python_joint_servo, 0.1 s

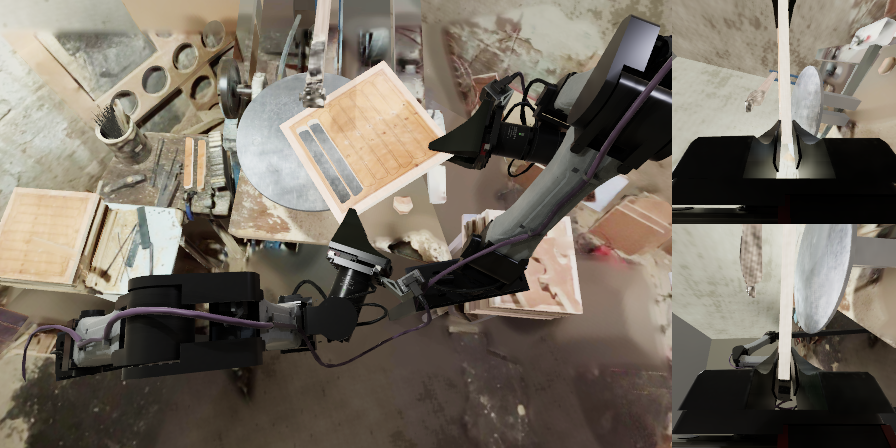R joints -39 113 50 -81 -76 -59, 224 -290 105, 46 88 -14, -1 -15 -99, 15. L joints -95 134 53 82 -63 78, 128 -126 77, 85 -53 1, -12 -20 -97, 16. Camera -64 -56 702, 29 -6 -96, -18 -98 0
right.servo_j([-0.681, 1.979, 0.875, -1.422, -1.329, -1.030])
right.gripper.move(0.015)
left.servo_j([-1.656, 2.340, 0.932, 1.427, -1.102, 1.359])
left.gripper.move(0.016)

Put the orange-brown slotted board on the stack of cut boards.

right.servo_j([-0.794, 1.967, 0.860, -1.507, -1.325, -1.063])
right.gripper.move(0.000)
left.servo_j([-1.613, 2.293, 0.901, 1.354, -0.959, 1.338])
left.gripper.move(0.000)
